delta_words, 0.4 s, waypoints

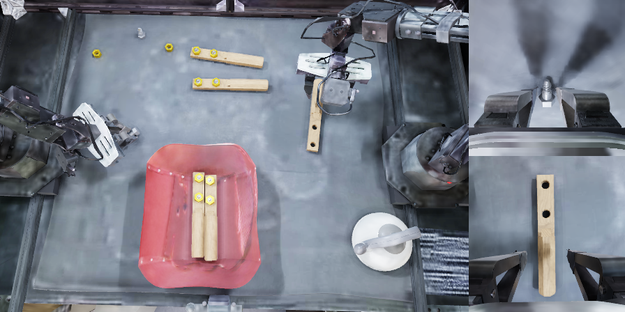R 206 756 386, -4 97 -24, -98 0 18, 47. L -251 816 314, 37 89 27, -58 0 82, 21. Camera 831, 0 95 30, 100 0 0

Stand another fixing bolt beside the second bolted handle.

R right 0 tipaway 0 close 1 L right 1 up 8 tipaway 0 close 21
